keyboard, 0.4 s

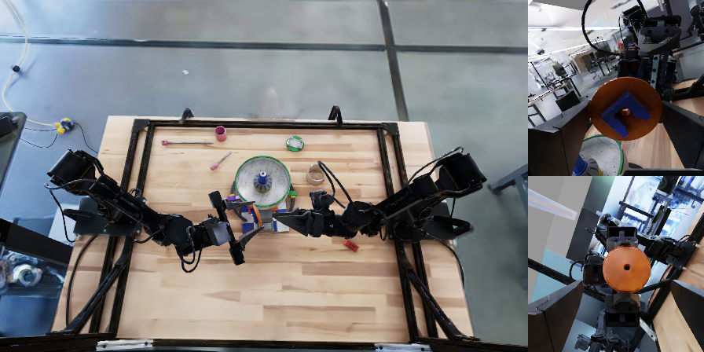R 45 765 240, -98 -16 9, -11 91 39, 79. L -17 759 244, 93 -5 37, 35 41 -84, 62. Camera 1024, 1 91 42, 100 -1 0

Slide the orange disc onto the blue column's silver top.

L> x41
